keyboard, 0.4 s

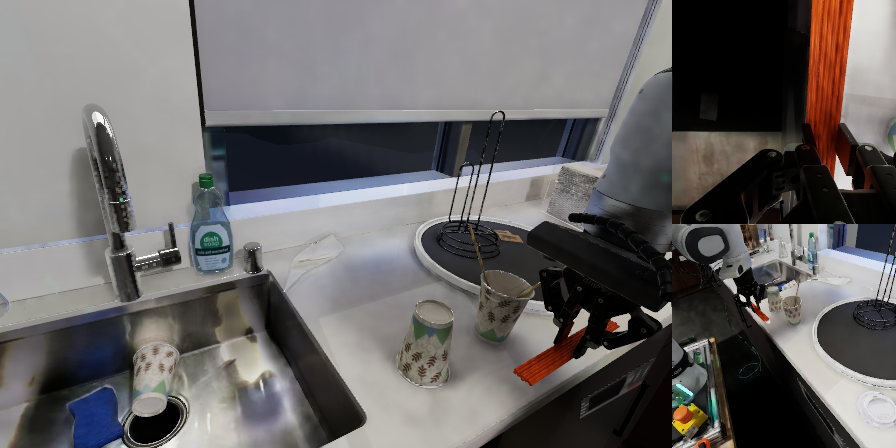R 339 324 363, 0 100 5, -49 -4 87, 22. Camera 446, 2 41 91, 100 -6 0

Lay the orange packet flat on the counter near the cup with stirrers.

> a29 f60 w22 x22
